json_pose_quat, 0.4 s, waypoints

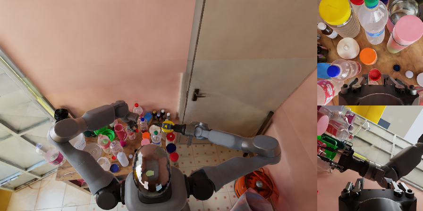R 381 -21 410, 28 96 4, -44 9 89, 45. L 451 113 210, 0 -19 -98, -91 42 -8, 28. Camera -157 -23 1407, 56 -3 -83, -9 -100 -2
{"right": {"position": [0.381, -0.021, 0.410], "rotation": [0.264, -0.065, 0.689, 0.672], "gripper": 0.045}, "left": {"position": [0.451, 0.113, 0.210], "rotation": [0.054, 0.535, -0.840, 0.080], "gripper": 0.028}}

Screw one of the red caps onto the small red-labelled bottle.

{"right": {"position": [0.382, 0.013, 0.385], "rotation": [0.273, -0.058, 0.556, 0.783]}, "left": {"position": [0.421, 0.106, 0.325], "rotation": [0.183, 0.473, -0.826, 0.247], "gripper": 0.012}}
